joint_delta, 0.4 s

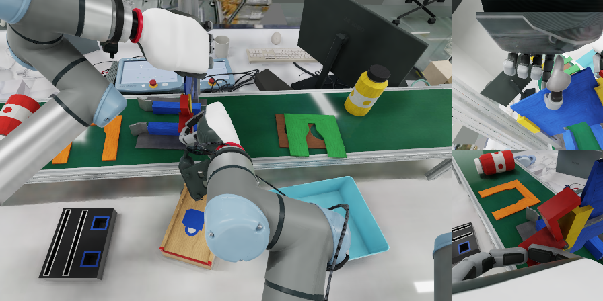R joints 25 -46 114 -98 -314 -193, 578 65 334, 42 77 -48, 88 -47 0, 0, tips -24 112 197, -22 127 202, -33 93 138, -54 91 136, -77 93 132. L joints -59 -144 -83 -155 228 -31, 721 62 403, 50 7 -86, 3 -100 -7, 3, tips 4 119 189, 7 138 191, 21 107 130, 41 110 127, 63 116 119. Camera 182 11 825, 56 -6 -83, -4 -100 5

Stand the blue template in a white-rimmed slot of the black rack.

Rt500500500i500500500m500500500r500500500 L479480492517481489497t500500500m500500500l500500500
